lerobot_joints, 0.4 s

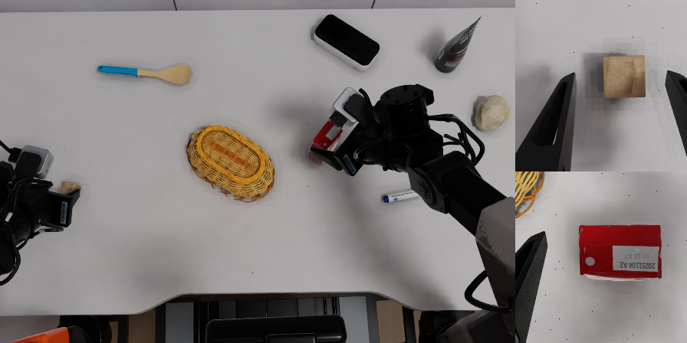R joints 23 103 -59 4 21 -19, 348 -114 102, 47 56 -68, 77 -64 1, 81. L joints 14 85 -32 5 -15 24, 270 351 44, 57 -14 -81, -25 -97 -1, 50. Camera 31 13 909, 30 0 -96, -1 -100 0
{"right_j1.pos": 23.4, "right_j2.pos": 102.7, "right_j3.pos": -59.3, "right_j4.pos": 3.9, "right_j5.pos": 20.6, "right_j6.pos": -18.9, "right_grip.pos": 86, "left_j1.pos": 13.9, "left_j2.pos": 85.1, "left_j3.pos": -32.2, "left_j4.pos": 5.0, "left_j5.pos": -15.2, "left_j6.pos": 23.9, "left_grip.pos": 53}

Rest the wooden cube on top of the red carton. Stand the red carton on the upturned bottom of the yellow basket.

{"right_j1.pos": 23.9, "right_j2.pos": 105.7, "right_j3.pos": -52.7, "right_j4.pos": -5.1, "right_j5.pos": 19.8, "right_j6.pos": -18.3, "right_grip.pos": 85, "left_j1.pos": 12.9, "left_j2.pos": 89.7, "left_j3.pos": -27.9, "left_j4.pos": -2.6, "left_j5.pos": -15.1, "left_j6.pos": 23.3, "left_grip.pos": 54}
